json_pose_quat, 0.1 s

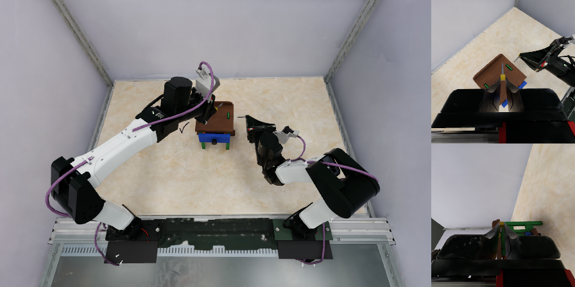R 381 -130 171, 100 1 -8, -8 -6 -100, 10. L 365 6 255, 63 -65 -43, -72 -70 0, 10. Camera -108 -19 862, 48 3 -88, 0 -100 -3
{"right": {"position": [0.381, -0.130, 0.171], "rotation": [0.469, -0.537, 0.502, -0.490], "gripper": 0.010}, "left": {"position": [0.365, 0.006, 0.255], "rotation": [0.207, 0.780, -0.331, 0.490], "gripper": 0.010}}

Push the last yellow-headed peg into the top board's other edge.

{"right": {"position": [0.379, -0.125, 0.174], "rotation": [0.486, -0.494, 0.511, -0.509], "gripper": 0.000}, "left": {"position": [0.364, -0.004, 0.239], "rotation": [0.221, 0.765, -0.356, 0.489], "gripper": 0.000}}
